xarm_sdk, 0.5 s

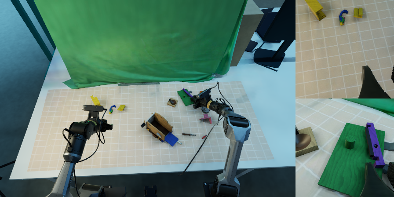R 557 -267 23, 69 54 -49, 60 -80 -3, 22. L 277 258 252, 54 -7 -84, -14 -99 0, 31. Camera -112 33 1027, 56 0 -83, -2 -100 -2
right.set_servo_cartesian([557.1, -266.6, 22.7, -176.2, -60.8, 33.8])
right.set_gripper_position(191)
left.set_servo_cartesian([277.1, 258.0, 252.1, -179.7, -33.3, -8.1])
left.set_gripper_position(267)

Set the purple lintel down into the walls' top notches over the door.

right.set_servo_cartesian([569.2, -261.4, 19.8, -177.7, -60.9, 34.8])
right.set_gripper_position(183)
left.set_servo_cartesian([277.0, 258.0, 252.1, -179.7, -33.2, -8.1])
left.set_gripper_position(273)
